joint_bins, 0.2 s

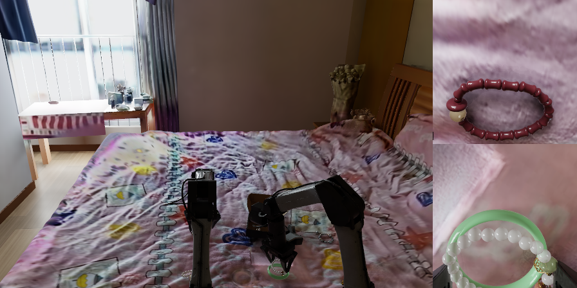R joints 38 108 73 -61 5 94, 256 -51 66, -2 -13 -99, -83 -55 9, 68. L joints -3 142 127 -71 -5 -17, 496 220 69, 7 8 -99, 26 -96 -6, 91. Camera -704 233 897, 93 -6 -36, -6 -100 0

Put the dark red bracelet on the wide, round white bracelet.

128 128 127 129 128 128 165 128 129 126 131 128 129 235
